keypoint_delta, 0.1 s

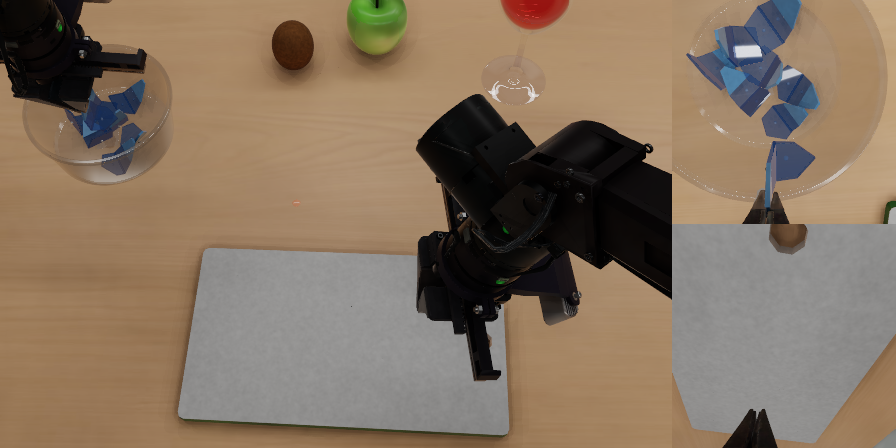R 56 628 259, -32 95 2, 8 5 -100, 0. L -280 601 472, -1 99 13, 99 2 -10, 1. Camera 722, -3 88 48, 100 4 0

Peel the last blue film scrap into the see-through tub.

R503499498498500498498500498 L491507512496499504506499504
